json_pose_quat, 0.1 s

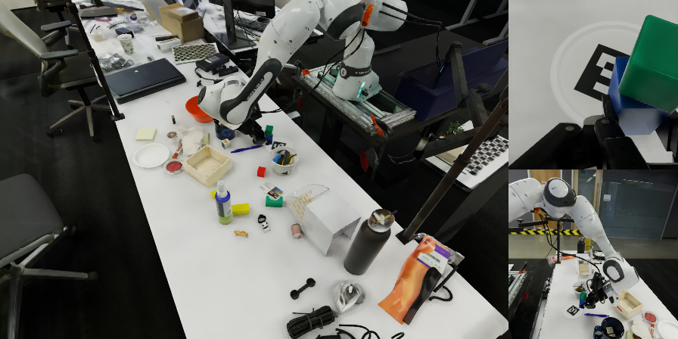R 431 26 56, -68 18 -71, 30 95 -4, 30. Camera 907 817 848, -32 -61 -73, -88 47 0
{"arm": {"position": [0.431, 0.026, 0.056], "rotation": [0.380, -0.149, -0.912, -0.038], "gripper": 0.030}}

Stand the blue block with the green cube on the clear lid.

{"arm": {"position": [0.408, 0.038, 0.068], "rotation": [0.368, -0.261, -0.886, -0.108], "gripper": 0.000}}
